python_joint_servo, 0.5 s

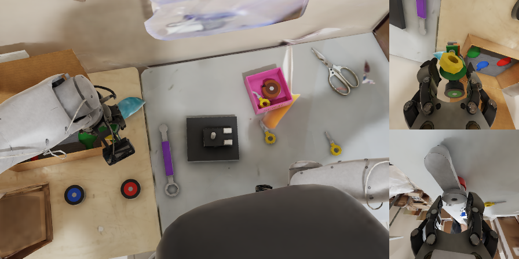R joints -11 -38 -37 -116 -39 4 68, 198 -267 37, -6 -22 -97, 98 -19 -2, 57. L joints -24 -64 57 -83 102 -29 25, 453 220 149, 4 -9 -99, -32 94 -10, 61. Camera 183 36 1088, 23 -4 -97, -16 -99 0
right.servo_j([-0.191, -0.657, -0.638, -2.029, -0.676, 0.068, 1.182])
right.gripper.move(0.057)
left.servo_j([-0.410, -1.111, 0.993, -1.443, 1.781, -0.503, 0.444])
left.gripper.move(0.061)

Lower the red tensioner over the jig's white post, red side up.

right.servo_j([-0.149, -0.652, -0.656, -2.056, -0.660, 0.072, 1.190])
right.gripper.move(0.016)
left.servo_j([-0.356, -1.157, 1.086, -1.191, 2.033, -0.292, 0.782])
left.gripper.move(0.020)
